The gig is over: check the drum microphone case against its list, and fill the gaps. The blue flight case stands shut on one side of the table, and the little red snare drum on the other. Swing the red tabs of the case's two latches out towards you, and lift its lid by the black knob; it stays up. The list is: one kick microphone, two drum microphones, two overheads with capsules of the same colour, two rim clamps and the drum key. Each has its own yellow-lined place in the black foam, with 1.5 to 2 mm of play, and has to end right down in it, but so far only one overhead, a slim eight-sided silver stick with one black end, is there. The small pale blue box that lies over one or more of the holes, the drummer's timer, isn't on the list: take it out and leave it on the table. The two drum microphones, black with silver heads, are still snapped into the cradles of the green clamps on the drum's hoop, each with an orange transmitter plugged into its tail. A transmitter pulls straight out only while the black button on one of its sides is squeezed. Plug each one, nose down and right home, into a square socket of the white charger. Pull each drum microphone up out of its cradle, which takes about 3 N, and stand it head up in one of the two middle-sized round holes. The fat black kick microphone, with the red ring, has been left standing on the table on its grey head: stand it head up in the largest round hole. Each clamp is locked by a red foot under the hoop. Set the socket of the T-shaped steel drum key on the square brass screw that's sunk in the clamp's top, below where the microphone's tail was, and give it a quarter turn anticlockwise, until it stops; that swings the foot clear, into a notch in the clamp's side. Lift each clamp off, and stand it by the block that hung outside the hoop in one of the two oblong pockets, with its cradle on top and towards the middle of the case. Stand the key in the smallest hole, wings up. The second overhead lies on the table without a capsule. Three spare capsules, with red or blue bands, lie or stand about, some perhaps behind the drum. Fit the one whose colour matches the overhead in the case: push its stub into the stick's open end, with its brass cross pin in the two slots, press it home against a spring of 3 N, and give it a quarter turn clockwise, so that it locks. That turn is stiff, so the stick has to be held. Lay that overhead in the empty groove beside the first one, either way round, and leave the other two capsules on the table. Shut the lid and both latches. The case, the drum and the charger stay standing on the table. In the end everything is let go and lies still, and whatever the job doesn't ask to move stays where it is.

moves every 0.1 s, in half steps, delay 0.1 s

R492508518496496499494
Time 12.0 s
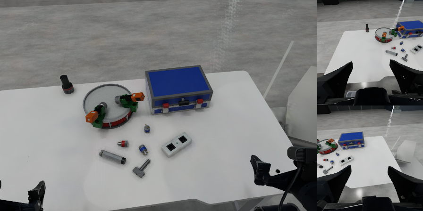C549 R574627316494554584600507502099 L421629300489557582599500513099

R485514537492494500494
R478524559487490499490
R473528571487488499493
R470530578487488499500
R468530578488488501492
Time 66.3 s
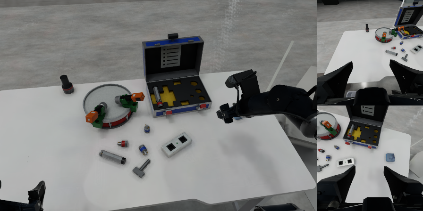C549 R559636363478582553592500539076 L421629300489557582599500513099

R500496500
R500496500
hold
hold
hold
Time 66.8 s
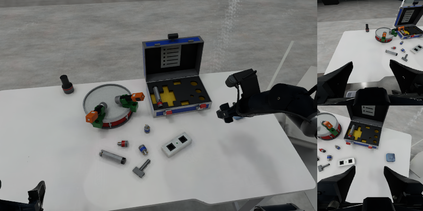C549 R559635363477582552592501539076 L421629300489557582599500513099

hold
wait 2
L501488506506502500500
L502476510513504501500
L508458523526510504492
L511442534536516505492
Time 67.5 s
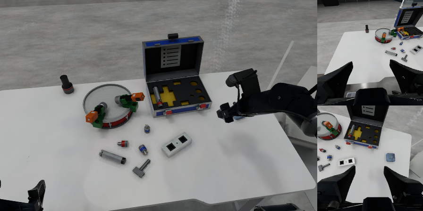C549 R559635363477582552592501539076 L422627301490553584599500512096

L517442549543520506491
L519450557544522503494
L522468571540520502490
L525478580536520503493
L519488567528514503500
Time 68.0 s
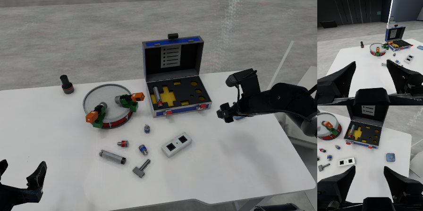C549 R559635363477582552592501539076 L426619311502530595600501498081

L521496567521512503493
L523506573515510502493
L526510576513510503500
L528514577511510501493
L528518577509510502493
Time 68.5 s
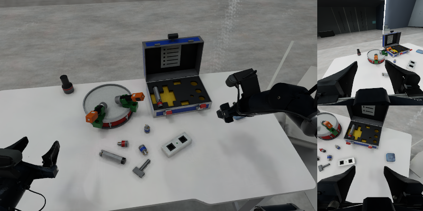C549 R559635363477582552592501539076 L430621328509519598599504490070

L528520575506510500500
L528524575506510499494
L528528575506508499494
L527530572506510499500
L524536568503508497493
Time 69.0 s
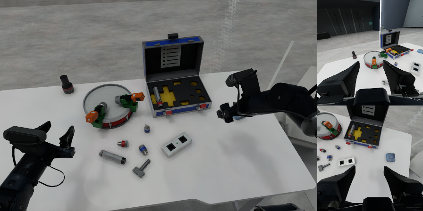C549 R559635363477582552592501539076 L435627342515518597599505484062

L523544564501506496493
L520544561501506496500
L516544556501504496493
L514540546501504496493
L513536536
